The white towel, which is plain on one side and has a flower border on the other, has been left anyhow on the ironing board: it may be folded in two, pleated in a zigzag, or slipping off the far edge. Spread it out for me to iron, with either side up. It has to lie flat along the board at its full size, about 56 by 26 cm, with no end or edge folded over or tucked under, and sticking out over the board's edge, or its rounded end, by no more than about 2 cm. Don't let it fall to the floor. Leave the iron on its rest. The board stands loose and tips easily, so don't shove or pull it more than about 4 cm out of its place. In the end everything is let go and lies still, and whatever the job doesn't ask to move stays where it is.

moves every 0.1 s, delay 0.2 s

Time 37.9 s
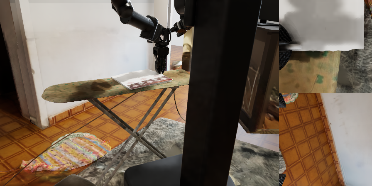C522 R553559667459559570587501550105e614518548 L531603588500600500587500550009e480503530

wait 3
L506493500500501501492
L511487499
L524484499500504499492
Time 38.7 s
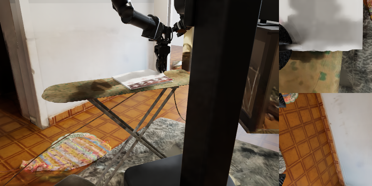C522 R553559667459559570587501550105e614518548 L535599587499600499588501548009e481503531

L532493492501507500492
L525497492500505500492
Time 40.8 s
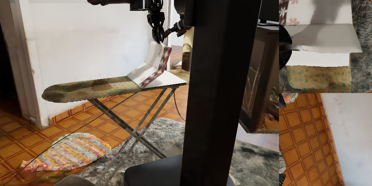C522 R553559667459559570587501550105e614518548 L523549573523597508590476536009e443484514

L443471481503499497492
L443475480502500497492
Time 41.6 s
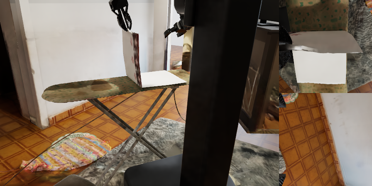C522 R553559667459559570587501550105e614518548 L478536555531594513587466535009e427457477

L448534478498499503492
L448537478497499504492
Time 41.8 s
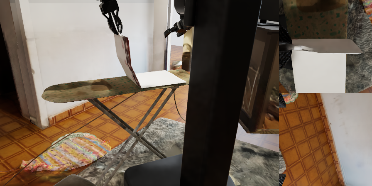C522 R553559667459559570587501550105e614518548 L466542551529595513588469534009e428455473

L453542479497499505492
L455545480497499506492
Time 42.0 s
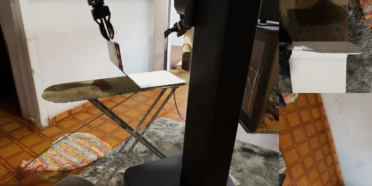C522 R553559667459559570587501550105e614518548 L456549547526596512589472535009e428455472

L460549481496499506492
L463551482496499507492
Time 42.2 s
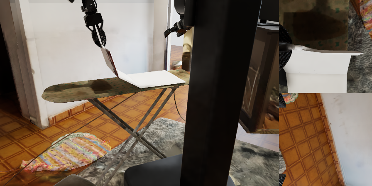C522 R553559667459559570587501550105e614518548 L446558543521597510590476536009e428456472

L465552483496499507492
L465551482496499507492
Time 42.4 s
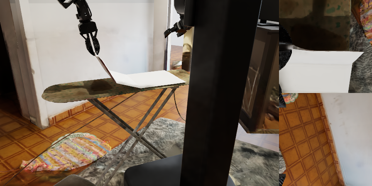C522 R553559667459559570587501550105e614518548 L438569540516598508591482536009e428459474

L465552483495500509492
L464553481494500511492e507531512
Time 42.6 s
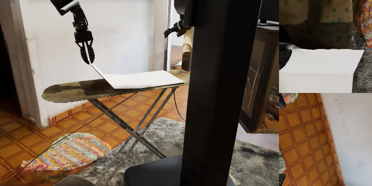C522 R553559667459559570587501550105e614518548 L431579537511599506592487537009e429463476

L469548479495500507492e508529511
L472541478496499503492
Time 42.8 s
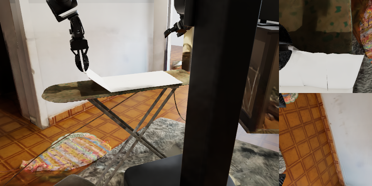C522 R553559667459559570587501550105e614518548 L422589536502600503593497537010e430468479

L469525483498499503492
L473516486
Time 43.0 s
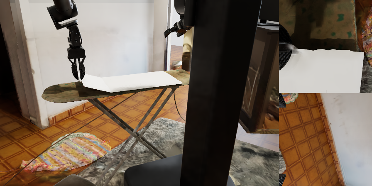C522 R553559667459559570587501550105e614518548 L417598531501600501593499537009e431473481

L477509488
L480505489
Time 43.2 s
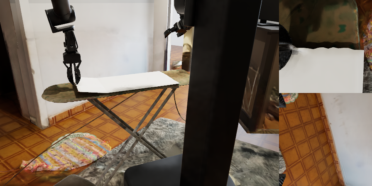C522 R553559667459559570587501550105e614518548 L412601529500600501593500537009e432475483

L487501494
L494500497
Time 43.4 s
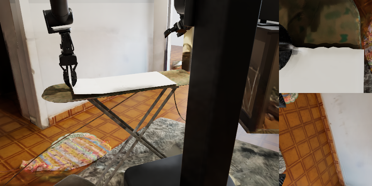C522 R553559667459559570587501550105e614518548 L408602527500600501593500537009e432475483

hold
hold
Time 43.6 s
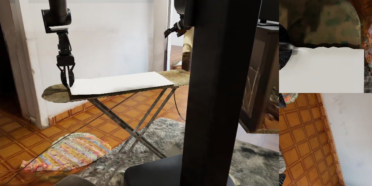C522 R553559667459559570587501550105e614518548 L407602527499600500593501537009e432475483

L499500499500500500522
L499500499500500500522
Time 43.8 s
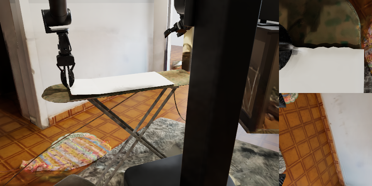C522 R553559667459559570587501550105e614518548 L407602527499600500593500537009e432475483

L500500499500500500518
L500500500500500500507
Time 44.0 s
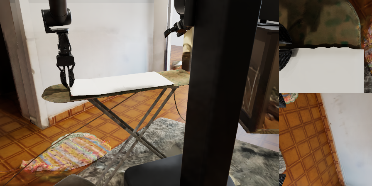C522 R553559667459559570587501550105e614518548 L407602526499600500593500537023e432475483

hold
hold
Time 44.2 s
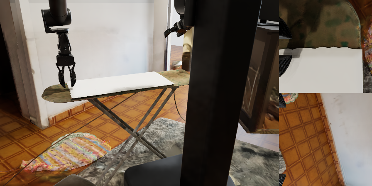C522 R553559667459559570587501550105e614518548 L407602526499600500593501537029e432475483

hold
hold
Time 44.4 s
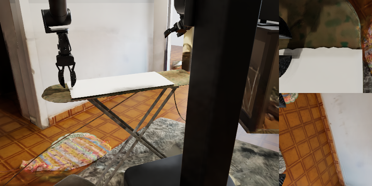C522 R553559667459559570587501550105e614518548 L407602526499600500593501537030e432475483

L500489500500500500521
L500478500500500500521
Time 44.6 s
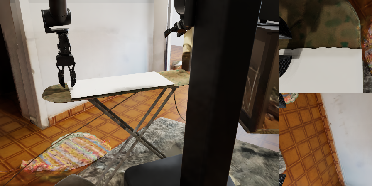C522 R553559667459559570587501550105e614518548 L407602526499600500593501537030e432475483

L499458502500500500540
L501443504501500500535
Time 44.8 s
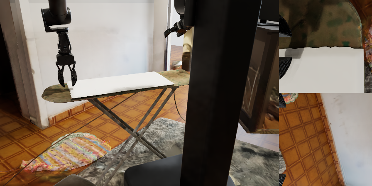C522 R553559667459559570587501550105e614518548 L407598525499600499593501538045e431472481

L508438512502500501525
L518441516501500500511
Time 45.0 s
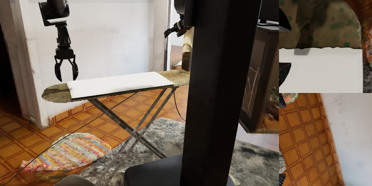C522 R553559667459559570587501550105e614518548 L407587525500600499592501538069e429466477

L526450521
L525456521
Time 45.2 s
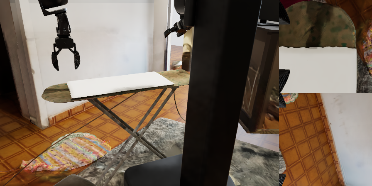C522 R553559667459559570587501550105e614518548 L411575527500600499592501539080e428461474

L520470516
L513481512
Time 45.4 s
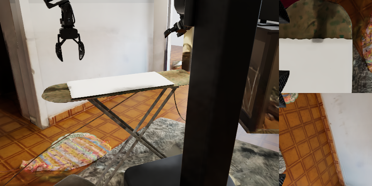C522 R553559667459559570587501550105e614518548 L417566531500600499592501539080e428458473

L506491505
L502496503
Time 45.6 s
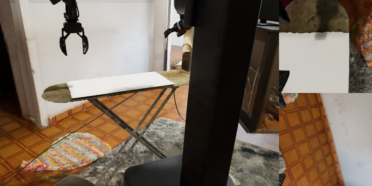C522 R553559667459559570587501550105e614518548 L419562533500600499592501538080e428457473

hold
hold
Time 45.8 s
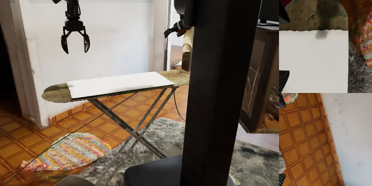C522 R553559667459559570587501550105e614518548 L420562534500600500592500538080e428457472

hold
hold
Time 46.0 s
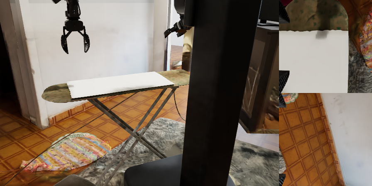C522 R553559667459559570587501550105e614518548 L420562534500600500592500538080e428457472

hold
hold
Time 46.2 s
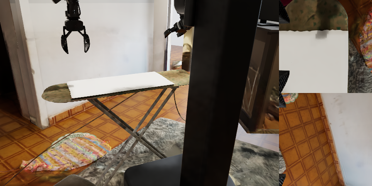C522 R553559667459559570587501550105e614518548 L420562534500600500592500538080e428457472

hold
hold
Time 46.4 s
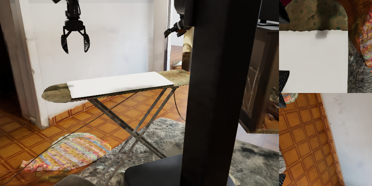C522 R553559667459559570587501550105e614518548 L420561534500600500592500538080e428457472

hold
hold
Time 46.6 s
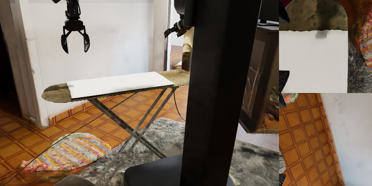C522 R553559667459559570587501550105e614518548 L420561534500600500592500538080e428457472

hold
hold
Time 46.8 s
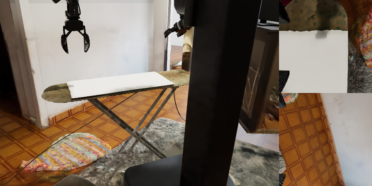C522 R553559667459559570587501550105e614518548 L420561534500600500592500538080e428457472

hold
hold
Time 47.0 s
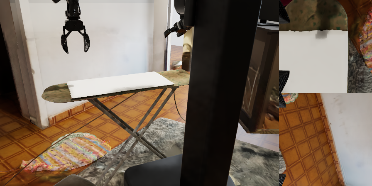C522 R553559667459559570587501550105e614518548 L420561534500600500592500538080e428457472

done
